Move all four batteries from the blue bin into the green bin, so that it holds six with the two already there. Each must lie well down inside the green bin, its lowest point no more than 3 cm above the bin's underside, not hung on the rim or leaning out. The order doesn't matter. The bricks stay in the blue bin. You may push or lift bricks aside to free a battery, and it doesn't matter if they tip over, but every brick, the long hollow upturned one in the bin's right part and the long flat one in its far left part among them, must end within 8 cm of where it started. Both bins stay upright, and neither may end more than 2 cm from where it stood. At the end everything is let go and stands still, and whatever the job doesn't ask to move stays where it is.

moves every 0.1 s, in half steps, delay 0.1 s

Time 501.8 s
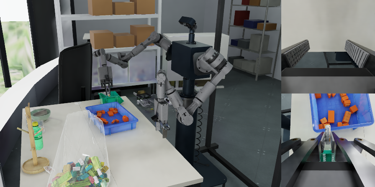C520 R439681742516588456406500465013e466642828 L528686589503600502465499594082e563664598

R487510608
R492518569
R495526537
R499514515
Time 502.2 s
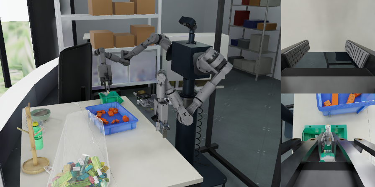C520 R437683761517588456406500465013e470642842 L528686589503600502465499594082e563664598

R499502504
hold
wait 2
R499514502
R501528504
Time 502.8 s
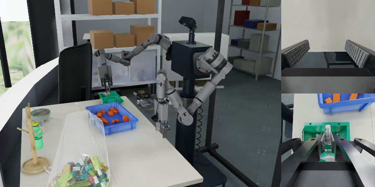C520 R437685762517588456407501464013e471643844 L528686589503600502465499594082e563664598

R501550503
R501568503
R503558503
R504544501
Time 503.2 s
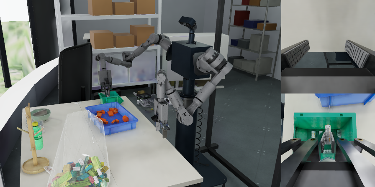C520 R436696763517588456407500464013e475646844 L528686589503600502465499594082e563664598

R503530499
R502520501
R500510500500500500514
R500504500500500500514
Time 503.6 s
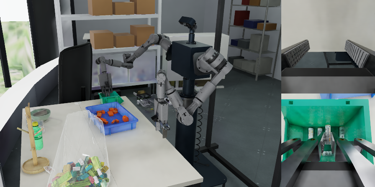C520 R436702762517588456406500465013e477649844 L528686589503600502465499594082e563664598

R500502500500500500512
R500500500500500500505
hold
hold
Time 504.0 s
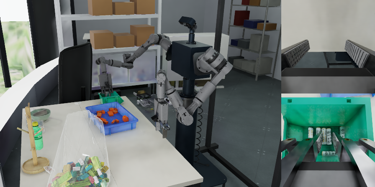C520 R436702762517588456406500465024e477649844 L528686589503600502465499594082e563664598

R500484500
R500466500
R500434500
R496406499
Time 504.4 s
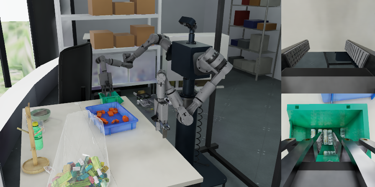C520 R438697763518588456407501464024e475647844 L528686589503600502465499594082e563664598

R494398498499500502540
R496398499499500502540
R496426499499500502540
R496454499499500502526
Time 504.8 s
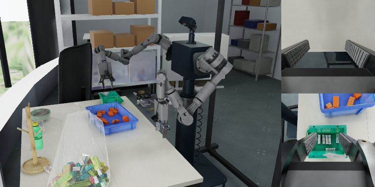C520 R437676762517588456407501465060e469639844 L528686589503600502465499594082e563664598

R498480499500500500514
R500496500500500500506e499504491
R500498500
hold
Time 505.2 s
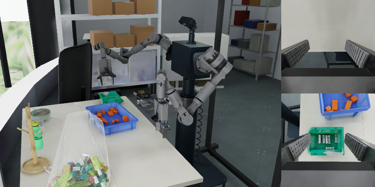C520 R437672763517588456406501465079e467637843 L528686589503600502465499594082e563664598

hold
hold
hold
hold
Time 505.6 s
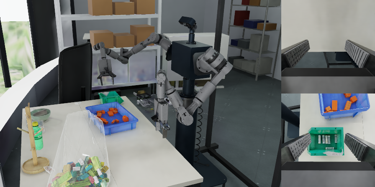C520 R437672763517588456406501465079e467637843 L528686589503600502465499594082e563664598

hold
hold
hold
hold
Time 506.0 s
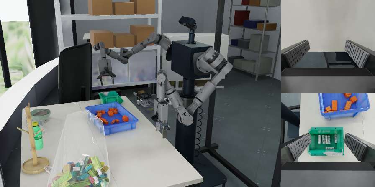C520 R437672763517588456406501465079e467637843 L528686589503600502465499594082e563664598

hold
hold
hold
hold
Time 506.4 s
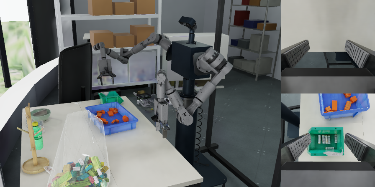C520 R437672763517588456406501465079e467637843 L528686589503600502465499594082e563664598

done
